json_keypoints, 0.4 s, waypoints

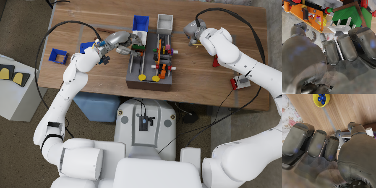R 583 -175 203, 6 -32 -94, -98 -19 0, 23, tips -60 -144 235, -57 -175 235, -29 -143 139, -8 -144 134, 11 -149 126. L 482 83 262, -11 -68 -73, 99 -6 -9, 39, tips -67 142 221, -66 192 223, -33 153 124, -12 156 120, 8 161 112. Camera 107 43 1037, 20 2 -98, 8 -100 0
{"right": {"points": [576.1, -136.4, 316.4, 604.2, -171.1, 203.0, 562.4, -179.3, 203.2], "thumb": [-59.9, -144.3, 235.1], "index": [-56.8, -175.4, 235.5], "middle": [-29.1, -142.9, 139.1], "ring": [-8.3, -143.5, 134.2], "little": [11.3, -148.8, 126.0]}, "left": {"points": [494.7, 164.5, 349.2, 511.1, 81.2, 259.5, 452.7, 85.0, 264.6], "thumb": [-67.4, 142.4, 221.3], "index": [-65.6, 191.7, 222.6], "middle": [-32.9, 153.4, 123.6], "ring": [-11.7, 155.8, 120.0], "little": [8.2, 161.3, 112.3]}}

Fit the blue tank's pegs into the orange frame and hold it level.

{"right": {"points": [578.0, -227.5, 264.9, 607.3, -262.7, 151.3, 558.2, -265.4, 150.1], "thumb": [-61.0, -142.5, 235.6], "index": [-57.6, -177.7, 236.2], "little": [11.3, -148.9, 126.0]}, "left": {"points": [487.7, 191.8, 351.4, 519.1, 125.1, 251.3, 455.2, 135.6, 245.4], "thumb": [-68.1, 140.9, 221.5], "index": [-66.4, 193.6, 222.9], "ring": [-11.7, 156.0, 119.8]}}
